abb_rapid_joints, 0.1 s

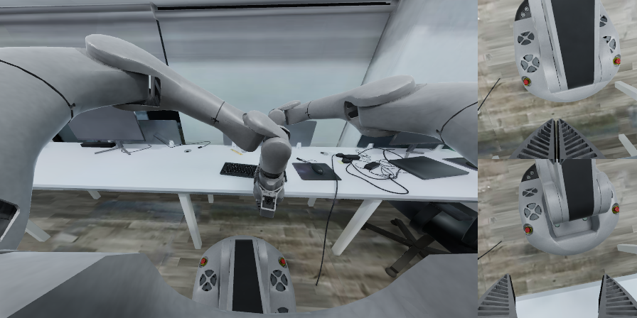R joints 17 -20 -123 -55 16 48 72, 289 -121 92, -10 2 -99, 23 97 0, 119. L joints -26 13 115 -116 2 -2 -63, 118 -80 91, 17 -4 -98, 23 97 0, 3. Base. Camera -238 25 557, 86 0 -51, 0 -100 0
T_ROB_R: MoveAbsJ [16.9,-20.4,-123.1,-55.0,16.3,48.3,71.7], vmax, fine, tool0;
T_ROB_R: g_MoveTo 119.0;
T_ROB_L: MoveAbsJ [-25.6,13.1,115.1,-115.5,2.2,-2.3,-62.9], vmax, fine, tool0;
T_ROB_L: g_MoveTo 2.7;
Set_base [0.0,0.0,0.0];

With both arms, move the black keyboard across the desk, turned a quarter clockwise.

T_ROB_L: g_MoveTo 4.1;
Set_base [10.3,0.8,0.1];
